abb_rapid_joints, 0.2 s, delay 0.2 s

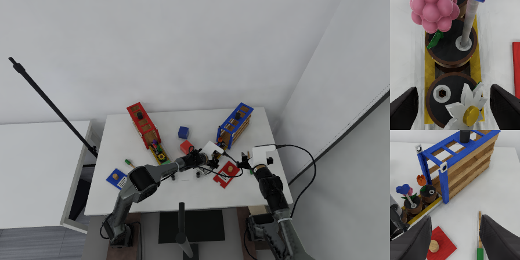R joints 6 43 -33 1 28 -1, 253 -270 226, 82 7 -56, 9 -100 0, 45. L joints -55 122 -86 15 25 -27, 332 -115 43, 41 -35 -84, -65 -76 0, 67. Camera -150 -37 1032, 56 -1 -83, -4 -100 -2
T_ROB_R: MoveAbsJ [5.8,43.5,-32.7,0.8,27.8,-0.6], vmax, fine, tool0;
T_ROB_R: g_MoveTo 44.7;
T_ROB_L: MoveAbsJ [-55.2,122.0,-85.6,14.7,25.3,-26.6], vmax, fine, tool0;
T_ROB_L: g_MoveTo 66.7;

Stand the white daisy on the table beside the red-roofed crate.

T_ROB_R: g_MoveTo 44.6;
T_ROB_L: MoveAbsJ [-55.1,121.2,-85.3,15.1,25.1,-27.4], vmax, fine, tool0;
T_ROB_L: g_MoveTo 65.3;
